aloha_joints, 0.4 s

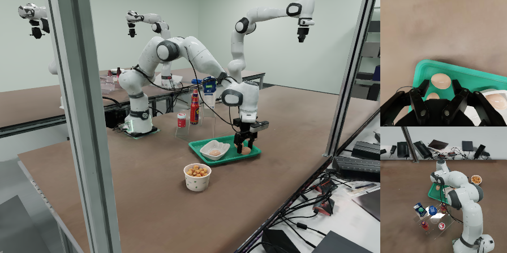R joints 11 42 8 -94 -7 136 31, 653 212 24, 0 0 -100, -15 -99 0, 64. Camera 1285 -834 614, -66 66 -36, 71 71 1
[0.194, 0.737, 0.132, -1.641, -0.128, 2.369, 0.549, 1.00]

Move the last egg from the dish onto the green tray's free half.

[0.165, 0.618, 0.154, -1.671, -0.115, 2.276, 0.456, 0.94]
